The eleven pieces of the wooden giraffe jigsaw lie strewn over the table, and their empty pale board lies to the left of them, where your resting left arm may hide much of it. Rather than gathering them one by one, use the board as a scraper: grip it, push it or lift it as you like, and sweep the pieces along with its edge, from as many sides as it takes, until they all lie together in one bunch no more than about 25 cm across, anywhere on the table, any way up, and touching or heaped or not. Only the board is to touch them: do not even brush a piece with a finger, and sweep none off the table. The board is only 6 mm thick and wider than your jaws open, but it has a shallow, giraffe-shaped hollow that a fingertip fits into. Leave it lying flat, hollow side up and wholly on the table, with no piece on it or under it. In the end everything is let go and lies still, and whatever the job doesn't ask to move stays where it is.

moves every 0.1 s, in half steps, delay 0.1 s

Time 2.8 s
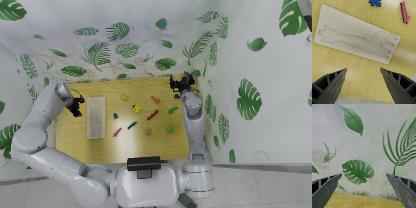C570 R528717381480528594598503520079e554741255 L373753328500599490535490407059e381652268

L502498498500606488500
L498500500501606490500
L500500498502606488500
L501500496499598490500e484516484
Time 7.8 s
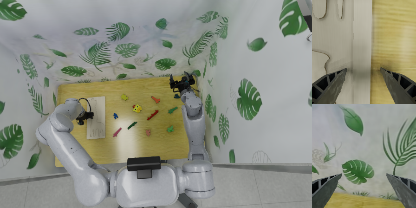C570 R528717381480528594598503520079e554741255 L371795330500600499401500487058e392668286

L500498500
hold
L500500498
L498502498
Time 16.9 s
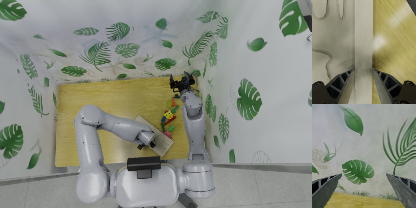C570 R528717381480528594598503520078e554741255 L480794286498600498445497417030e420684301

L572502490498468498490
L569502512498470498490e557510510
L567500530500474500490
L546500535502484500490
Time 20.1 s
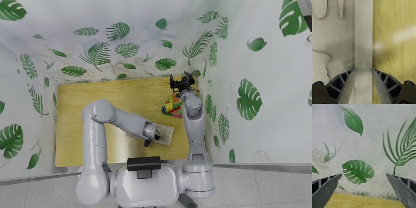C570 R528717381480528594598503520078e554741255 L482794293500600497476497403030e433669304

L496502499
L496500499e506494501
Le506494501
hold
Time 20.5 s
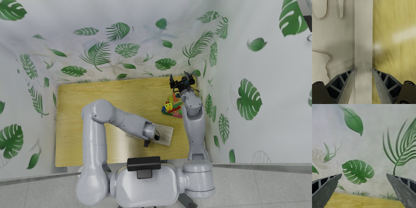C570 R528717381480528594598503520078e554741255 L482794293500600496477496403030e433669304

hold
hold
L498500498500498500529
L500500498500498500529
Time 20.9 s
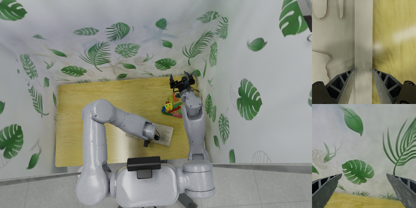C570 R528717381480528594598503520078e554741255 L481794293500600497477497403032e434669304

L500498500500500500524
L500494500500500500505
L496474499
L490454499e491452495
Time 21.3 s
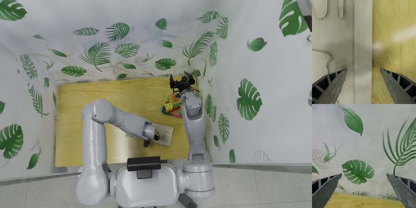C570 R528717381480528594598503520078e554741255 L481793292500600497477497403057e433667303

L464430501e466424485
L437414501
L421412501
L417416498
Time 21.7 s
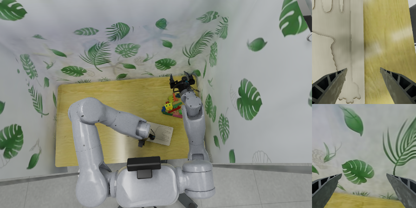C570 R528717381480528594598503520078e554741255 L472779291500600496476496403057e426654300

L449450501
L483484504
hold
hold
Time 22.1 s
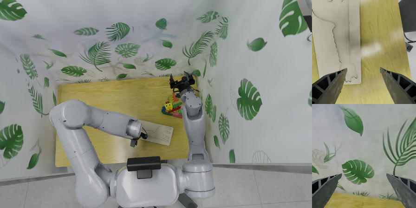C570 R528717381480528594598503520078e554741255 L464770292500600497477497403057e417644294

hold
hold
hold
hold
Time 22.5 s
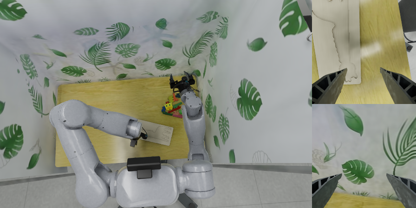C570 R528717381480528594598503520078e554741255 L464770291500600497477497403057e417644294

hold
hold
hold
hold
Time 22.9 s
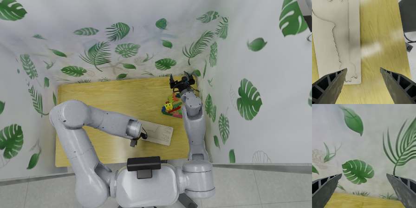C570 R528717381480528594598503520078e554741255 L464770291500600497477497403057e417644294

hold
hold
hold
hold
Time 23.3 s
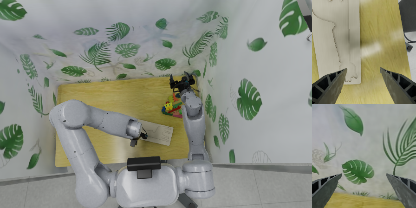C570 R528717381480528594598503520078e554741255 L464770291500600497477497403057e417644294

done
